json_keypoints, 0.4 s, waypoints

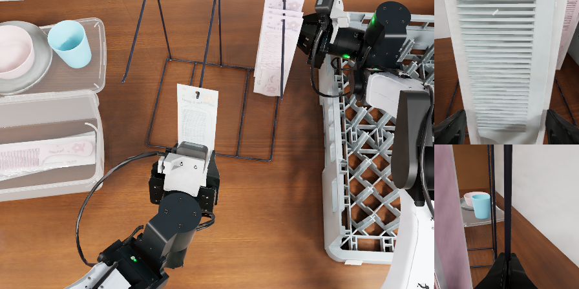R 543 -125 172, 35 94 0, 93 -35 3, 4. L 300 47 166, 92 -24 -31, -25 -97 1, 60. Camera 32 25 892, 36 -2 -93, -5 -100 0
{"right": {"points": [500.9, -237.3, 172.7, 532.1, -120.8, 172.0, 554.7, -129.4, 172.7]}, "left": {"points": [189.8, 75.8, 203.8, 290.1, 8.3, 166.5, 310.0, 85.9, 165.8]}}

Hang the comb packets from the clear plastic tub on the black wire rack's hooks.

{"right": {"points": [500.9, -237.3, 172.7, 534.0, -121.6, 172.0, 552.7, -128.7, 172.7]}, "left": {"points": [203.4, 73.2, 195.2, 308.2, 24.7, 157.2, 318.3, 62.9, 156.9]}}
